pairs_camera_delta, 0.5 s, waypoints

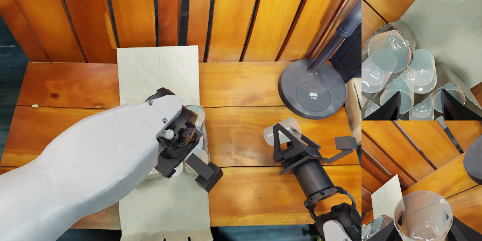R 223 22 635, -32 -82 48, 71 13 69, 43. L -18 72 606, -1 35 93, -66 70 -27, 46. Camera 693, 1 -36 -93

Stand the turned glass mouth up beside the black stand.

R: position x=-9 y=-7 z=+26 rotation rx=+4.6 ry=+23.6 rz=-11.0 grip=-10 | L: position x=+0 y=+0 z=+0 grip=-1
